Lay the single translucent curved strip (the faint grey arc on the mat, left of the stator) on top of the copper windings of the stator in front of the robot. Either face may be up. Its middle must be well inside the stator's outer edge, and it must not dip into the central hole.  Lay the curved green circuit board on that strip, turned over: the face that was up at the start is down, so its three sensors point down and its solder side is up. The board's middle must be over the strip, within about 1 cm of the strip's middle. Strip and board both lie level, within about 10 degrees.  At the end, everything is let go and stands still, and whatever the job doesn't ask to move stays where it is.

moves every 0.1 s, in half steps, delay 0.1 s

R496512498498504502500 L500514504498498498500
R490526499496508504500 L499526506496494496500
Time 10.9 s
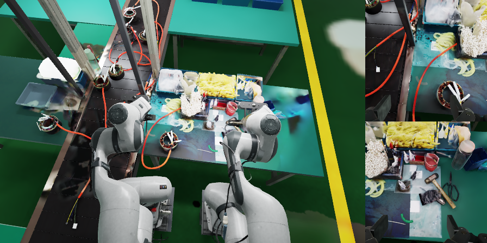C563 R576727365503589546600501492089e555676217 L451727374504589545600498493089e460674225

R477564497492528515500 L498564516489482491500
R465596496486546522500 L495596525484468488500
R455630495479568529493 L494632535478454482493
R455652495474584533493 L495656541472444481493
R459664497472594532486 L493668543468436482484
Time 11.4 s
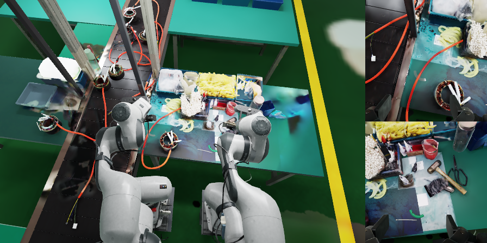C563 R568744363501593537592513464082e552672221 L451744376504593537599491511082e462666236

R464668498469598530491 L493672545466434482490
R464670500469600528483 L493674547464432486482
R464670500469602526490 L493672547464432486491
R464674502466604522483 L496670551465430490482
R464676502466604518491 L496670555467430490490
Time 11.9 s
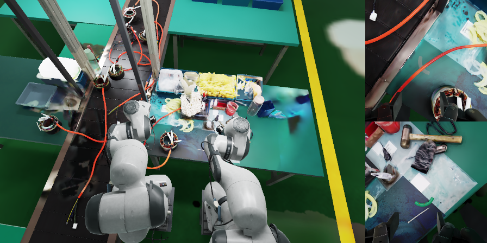C563 R560774360502598519551516415060e547659242 L449775380501599517585490552061e463651268

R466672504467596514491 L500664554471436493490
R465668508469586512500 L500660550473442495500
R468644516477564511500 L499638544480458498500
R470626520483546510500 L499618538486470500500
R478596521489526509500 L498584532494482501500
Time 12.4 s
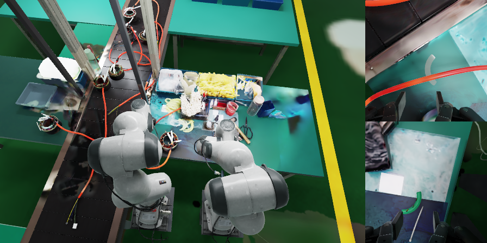C563 R556801358503600503504503400050e548649276 L449803385501600500563499578051e457650304

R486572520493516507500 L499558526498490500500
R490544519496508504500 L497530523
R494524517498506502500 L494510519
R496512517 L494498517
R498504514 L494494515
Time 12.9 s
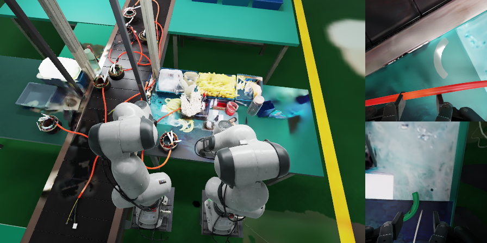C563 R554810359500600500497500400050e554649293 L450811386502600498560500580051e453654316

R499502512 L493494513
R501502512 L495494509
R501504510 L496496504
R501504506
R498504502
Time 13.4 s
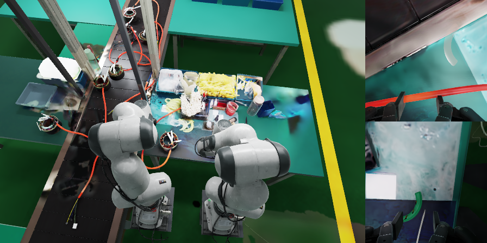C563 R554810360501600500497500400050e554650294 L449810388501600500559500581051e453654316

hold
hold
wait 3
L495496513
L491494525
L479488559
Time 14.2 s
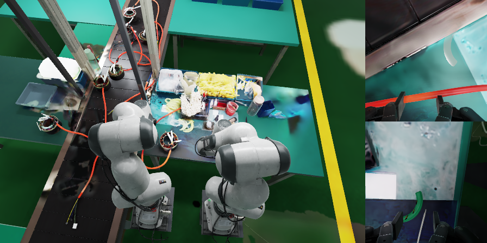C563 R554810361500600500497500400050e555650295 L448810389500600500559500581051e453655317

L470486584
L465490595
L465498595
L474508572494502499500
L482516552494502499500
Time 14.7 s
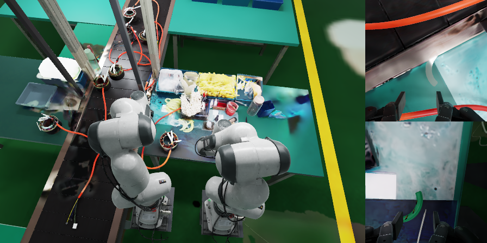C563 R554810361500600500497500400050e555650295 L443805405500600503558498581051e451656320

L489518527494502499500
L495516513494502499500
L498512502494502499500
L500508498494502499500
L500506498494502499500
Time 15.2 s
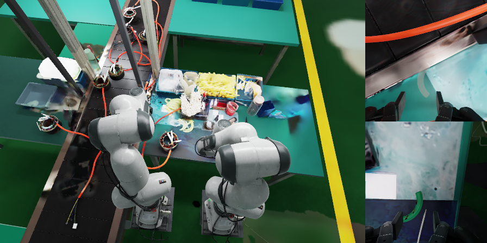C563 R554810361500600500497500400050e555650295 L442807408500600502558498582051e449659324

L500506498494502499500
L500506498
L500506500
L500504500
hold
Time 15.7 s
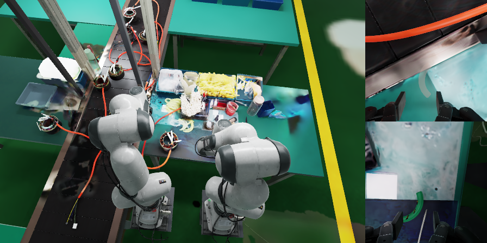C563 R554810361500600500497500400050e555650295 L442808408500600500558500582051e449659325

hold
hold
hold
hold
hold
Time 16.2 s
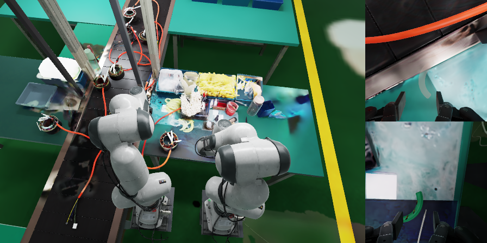C563 R554810361500600500497500400050e555650295 L441808408500600499559500581051e449659325

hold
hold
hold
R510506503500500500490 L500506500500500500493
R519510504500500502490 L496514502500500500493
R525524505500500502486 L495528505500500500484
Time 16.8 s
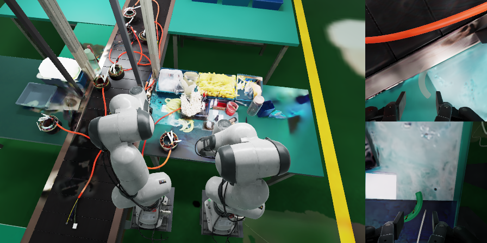C563 R554810360501600500497500400040e555650296 L441808408500600499559500581043e449660326

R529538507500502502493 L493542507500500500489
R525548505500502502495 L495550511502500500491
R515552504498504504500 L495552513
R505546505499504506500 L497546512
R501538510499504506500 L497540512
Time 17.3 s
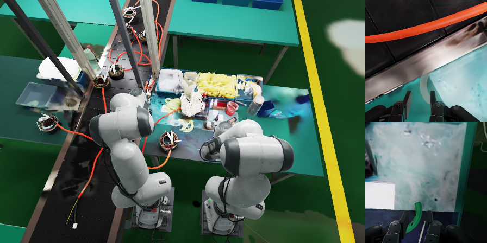C563 R558815360502600501498501400033e559651300 L441814407501600498558501581033e448662330

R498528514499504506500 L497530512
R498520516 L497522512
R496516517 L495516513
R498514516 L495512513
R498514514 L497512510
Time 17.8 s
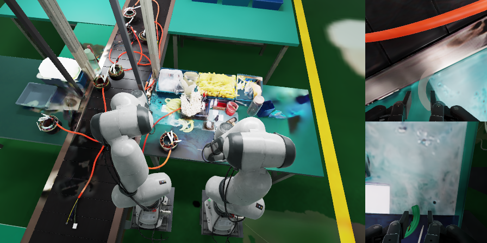C563 R558817360501600500497500400033e562652304 L441817408501600498558501582033e447664332

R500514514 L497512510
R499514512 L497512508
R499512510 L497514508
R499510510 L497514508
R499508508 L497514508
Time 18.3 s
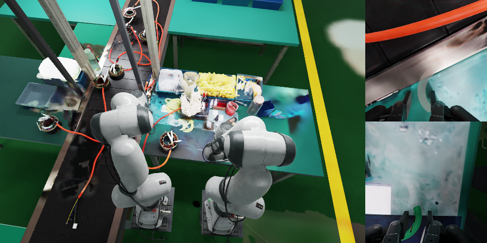C563 R558818361500600500497500400033e563653306 L441818408501600498558501582033e447664333

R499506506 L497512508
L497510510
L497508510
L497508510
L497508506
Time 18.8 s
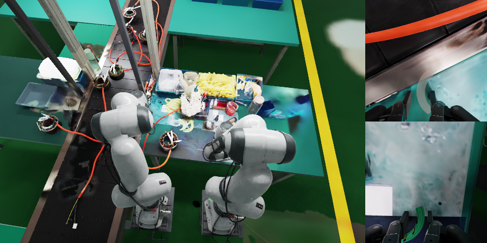C563 R558819362499600500496500400033e564654308 L441819409501600499559500581033e447665334

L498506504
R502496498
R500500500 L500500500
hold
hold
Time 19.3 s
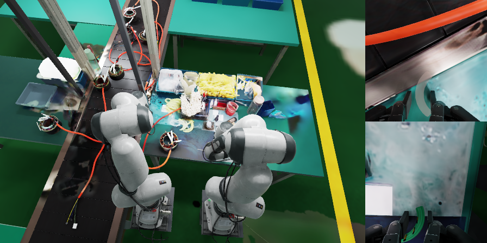C563 R558819362500600500496500400033e564654308 L440819409500600500559500581033e447665334

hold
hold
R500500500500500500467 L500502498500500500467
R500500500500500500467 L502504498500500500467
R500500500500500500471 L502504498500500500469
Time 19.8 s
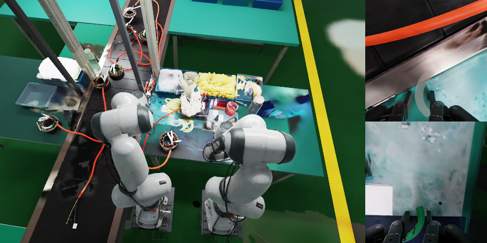C563 R558819362500600500496500400019e564654308 L440819409500600500559500580021e447665334

R500498500500500500481 L502504498498500500479
R500500500500500500488 L504504496498500498487
R500500500500500500488 L504504496498500498487
R502488500500500500488 L504496496498500498487
R502476500 L504488496
R504448502500490500490 L505466493
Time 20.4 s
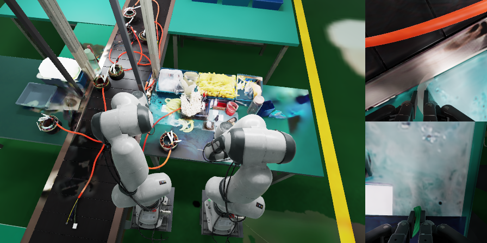C563 R557819362499600500495500400013e562653306 L440819409500600500559500580013e447665333

R508420499498480500490 L507444491498502498490
R507396495498446498490 L514412480498506498490
R502380496500416496490 L521384471498510498490
R488376499504394504490 L540366443500518498490
R472380501508382513490 L554358413500522498490
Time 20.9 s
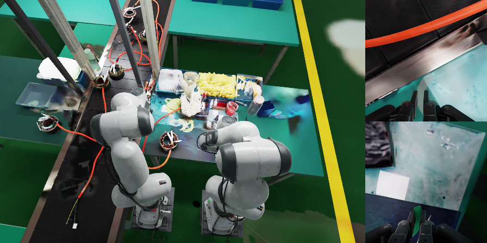C563 R556804365498600499528500404013e555650292 L442809410499600500562501578013e450660326

R460394503516386536490 L576368374500526498490
R452408504521392556490 L589382349500528498490
R446422506529400573490 L599408329500530498490
R441430511534404587490 L604428321500530498490
R434432518546406595490 L602454323500530500490
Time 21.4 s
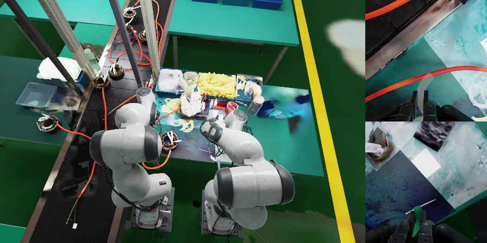C563 R551789365473596501574521436013e553648277 L459791390500600499574500567013e459650301

R426432525556410600490 L597470329502530500490
R423434533569416603490e555504586 L579486352502524500490
R422436539577424604490e557510620 L564498374502518500490
R423442543587434603490e556518648 L537504407502512500490
R425446549593442602490e559532674 L523508435502508498490
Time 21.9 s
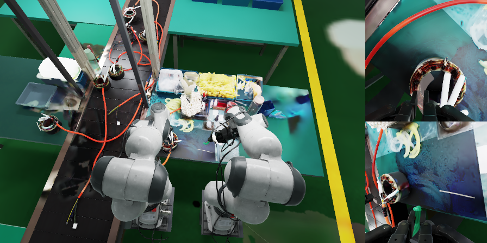C563 R540779365427568503567573485013e561649285 L475790367499600498583501556013e464648279

R431452550594456598490e558544686 L508504463
R440456551592468594490e559560694 L504500479
R450466550578482581490 L501496488
R458474549565492569490 L501494492
R465476544547500553490 L501494492
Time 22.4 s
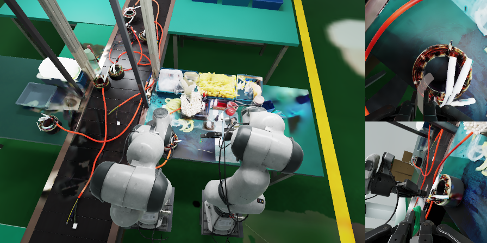C563 R528772368402519504519592534013e569655309 L476791363499600498583502555013e465649275

R470474540535504542490 L501494492
R480472535526504529490 L501496492
R490470531520506520490 L499496492
R496470531516506514490 L500498496
R497470529515508510490 L498498498
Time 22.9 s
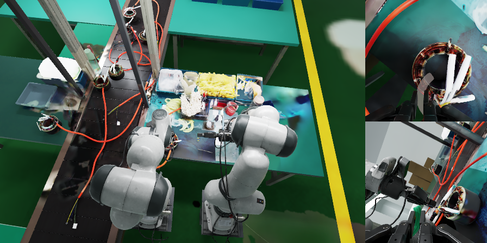C563 R525772370400505503506590543013e572661321 L477791362501600499584500554013e465649272

R497472527513508511490
R495472525513508511490
R496478519511506509490
R497486512507504505490
R499494506
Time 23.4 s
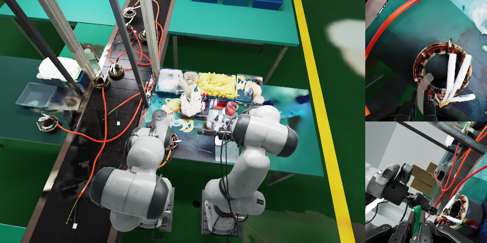C563 R525769373400501507504588548013e573662321 L476791362501600500584500554013e465649271

hold
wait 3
L497502508
L492504515500498500490
L485510526500494500490
L480518537500494500490
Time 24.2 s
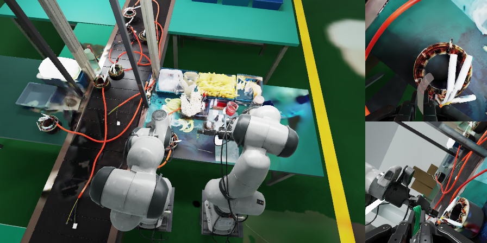C563 R525769373400500507503587548013e573662321 L476791362501600500584499555013e465649273

L482526536
L486534532498496502490
L491536525
L492534519
L496528517
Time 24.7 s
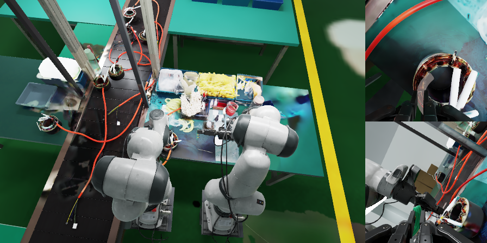C563 R525769373400500507503588548013e573662321 L473796366501600500582499557013e465648281

L498524514
L497516512
L499512510
L497506510
L497502510
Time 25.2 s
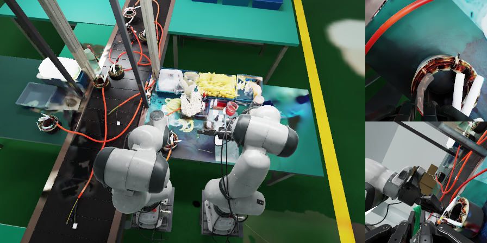C563 R525769373400500507503588548013e573662321 L473800366501600500582499557013e465648287

L497500510
L497500510
L497500510
L499500508
L501500506
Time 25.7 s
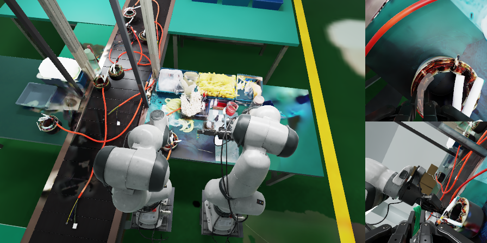C563 R525769373400500507503588548013e573662321 L473800367500600500582500557013e465648288

hold
hold
hold
L500500498500500500514
L500498498500500500512
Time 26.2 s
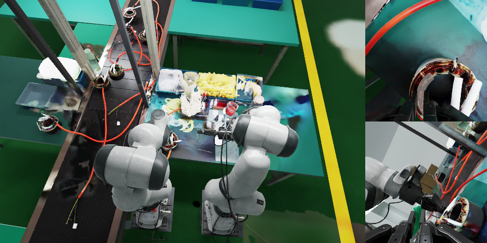C563 R525769373400500507503588548013e573662321 L473800368500600500582500558013e464648289

L500498498500500500512
L500500498500500500505
L500486498
L502472498500500498500
L512442497498502482500
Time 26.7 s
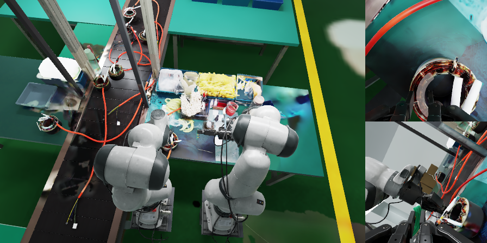C563 R525769373400500507503588548013e573662321 L473800368500600500582500558025e464648287

L523414493498502464500
L549396490496504434500
L571388486498506412500
L595396483500508395500
L609404485501508387500
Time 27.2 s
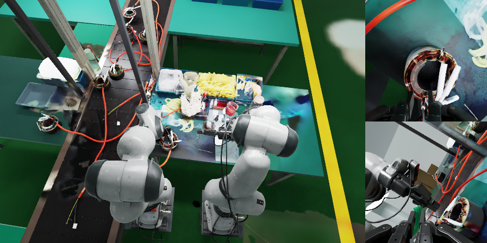C563 R524769373400500507503588548013e573662321 L479785367535593495576474560025e459648280

L619418488502508385505
L624428493502506385505
L623444500503504387500
L618458506503504389500
L606474514502502401500
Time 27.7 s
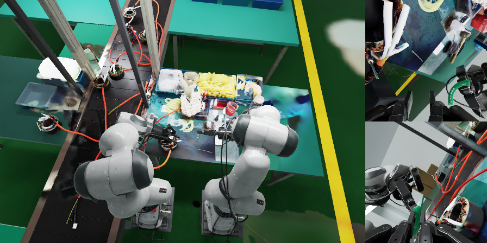C563 R525769373400500507503588548013e573662321 L501771361588546492541432561031e453649290

L597486519503500409500
L587498522504498431500
L581502523506498447500
L567504522508496467500
L553498522510496479500
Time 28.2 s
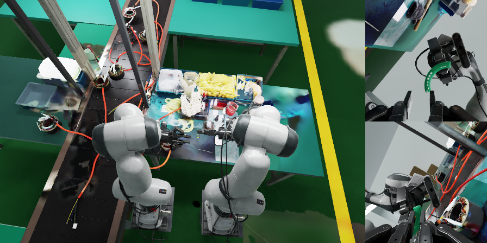C563 R525769373400500507503588548013e573662321 L517769360599505491510424564031e456655318

L533494520511496489500
L518488520511496493500
L510488519511494495500
L508488519511494495500
L510488517509494495500
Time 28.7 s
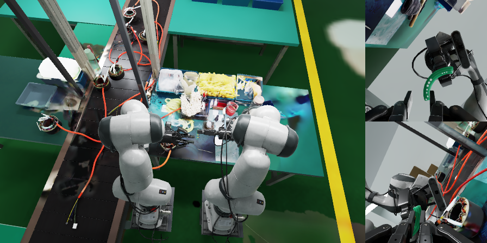C563 R525769373400500507503588548013e573662321 L520770360599502490508423564030e459658324

L510488515509494495500
L507492511509496495500
L505494507506498497500
L500498504
hold
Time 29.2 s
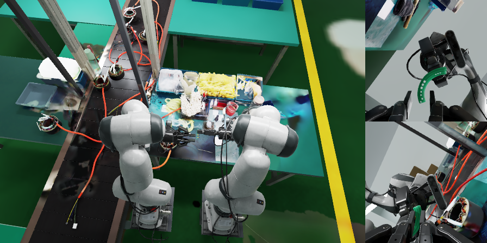C563 R525769373400500507503588548013e573662321 L521768362600500492505420560030e459658324

hold
hold
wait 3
L506500497
L509498495502500500500
L515498494
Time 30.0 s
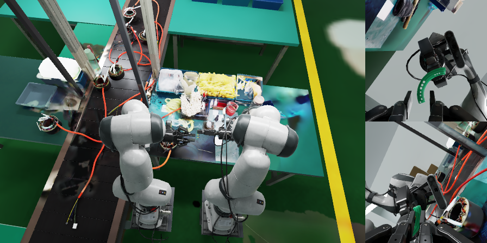C563 R525769373400500507504588548013e573662321 L521768362600500492505420560030e459658324

L519498494
L519498494
L517498494
L511500493
L507500493
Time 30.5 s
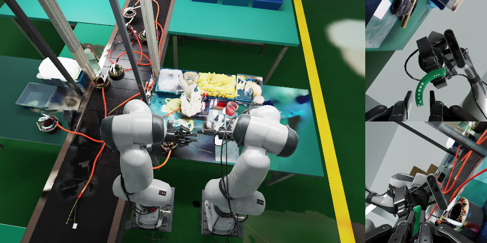C563 R525769373400500507504588548013e573662321 L524768362600499492504420560030e460658324

L503502494
L503502494
L503502494
L503502494
L502502496
hold
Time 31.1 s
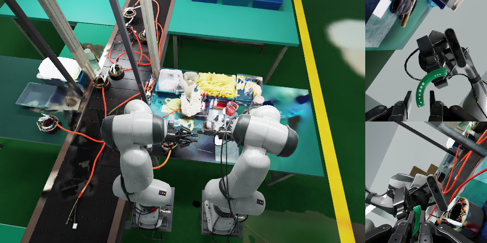C563 R525769373400500507504588548013e573662321 L524768361600499492504420560030e460658324

hold
L496496502
L496494502
L496494500
L498496500
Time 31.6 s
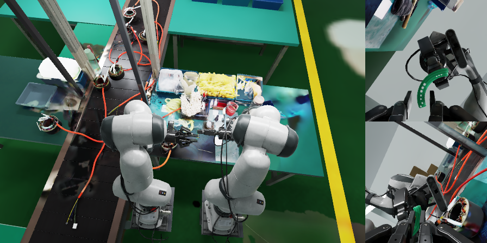C563 R525769373400500507504588548013e573662321 L524768362600500493504420559030e460657323

hold
hold
hold
hold
L500502500500502500470
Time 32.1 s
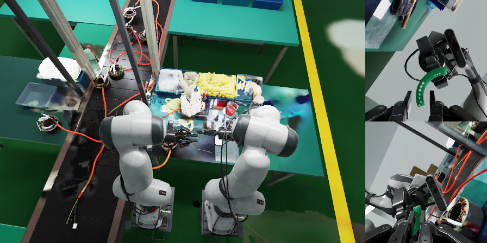C563 R525769373400500507504588548013e573662321 L524768362600500493504419559030e460657322

L500502500500502500470
L500502500500502500472
L500502500500502500482
L500500500500502500487
L500500500500502500487
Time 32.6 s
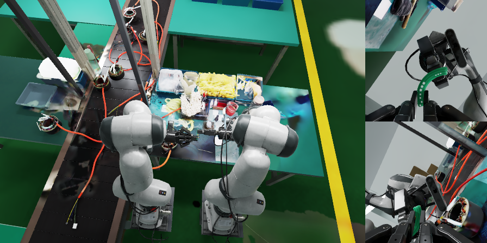C563 R525769373400500507504588548013e573662321 L524768362600500492505419559013e460657322

L500500500500502500487
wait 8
R500500498500500500515
R500500498500500500515
R500500498500500500515
R500500498500500500505
R514500496 L490502499498500502490
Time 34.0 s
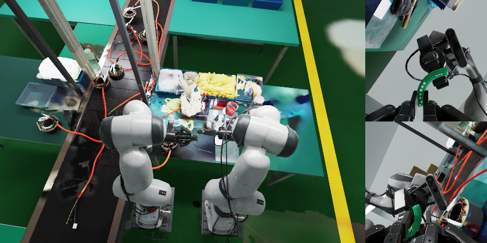C563 R525769373400500507504588548028e573662321 L524768362600500492505419559013e460657322

R526500497 L480502500496500504490
R560492495500500500512 L458504503492498519490
R588484494500500500512 L440506507488496536490
R602472496500500502525 L427506509485492558490
R605462500500500504516 L420498507483490575490
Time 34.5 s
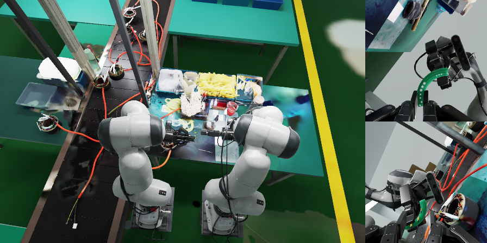C563 R535768371400503507506588548045e575662320 L516773363597519489522426564013e458654312

R581464501501500506520 L415494500482482587490
R557468501501498506511 L414494492481478595490
R530476500 L417502484483472599490
R514484500 L419510479486468600490
R506488499 L417524480492464602490
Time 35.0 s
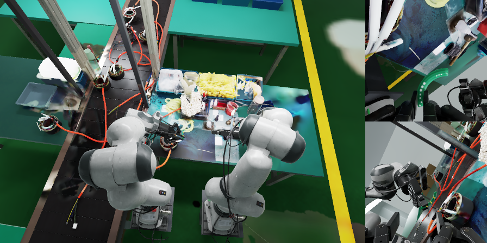C563 R544765372400502508506588548061e578661318 L501775364573568489551457574013e455649286

R506488499 L415534480494462601490
R506488501 L417546482499460597490
R506488501 L421554483501460593490
R506492501 L432560486503464578490
R506496501 L442564489506470566490
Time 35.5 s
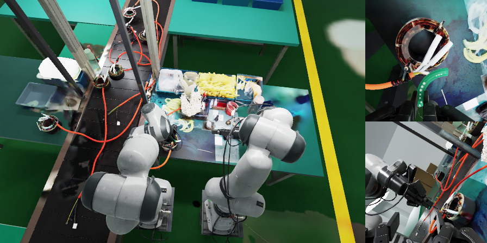C563 R544764371400501506504588548061e578661318 L489782363520598496551493586013e461650269

R504500502 L457558491505478544490
L469554492503484526490
R500504502 L477540495501490512490
R498504500 L481528496501492506490
R496502500 L485518496502494504490
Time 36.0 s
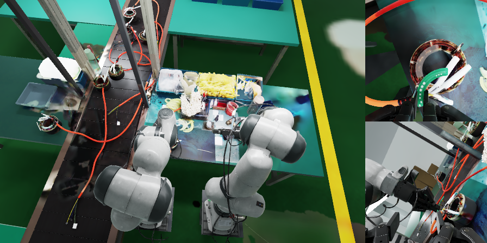C563 R545764371400500507503588548061e579662318 L484790362501600499545500589013e467650271

L489512495502496504490
L489510495
L489508495
L489508495
L491506495
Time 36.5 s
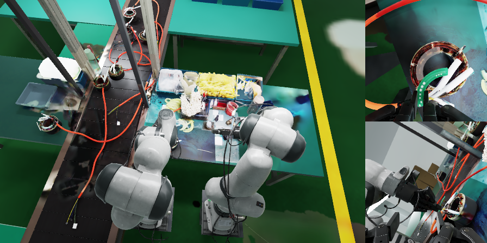C563 R544764372400500506503588548061e579662319 L484791362500600499544500590013e468650272

L496502496
hold
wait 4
L495498509
L488500516500498500490
L482512520
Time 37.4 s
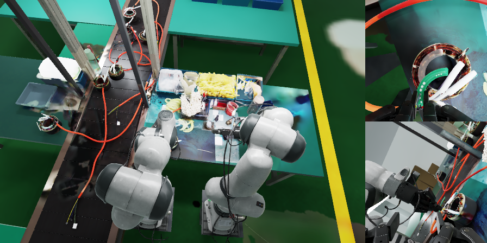C563 R544764372400500506503588548061e579662319 L482791362499600500543500590013e468649273

L479526523500496498490
L484536518
L489544509
L494544503
L498540500
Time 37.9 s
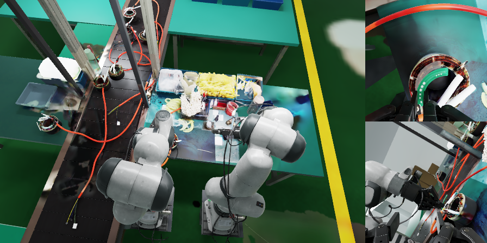C563 R544764372400500506503588548061e579662319 L479795365499600502541499591013e468649278

L498532500
L500524500
L500518500
L500512500
L500510500
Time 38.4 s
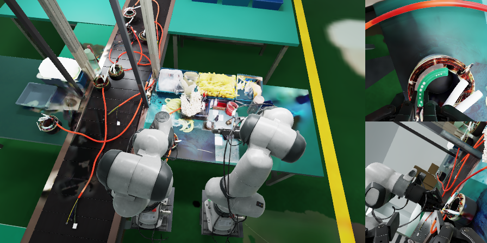C563 R544764372400500506503588548061e579662319 L478798365500600501541499591013e467648283

L500508500
L500508500
L500508500
L500506500
hold
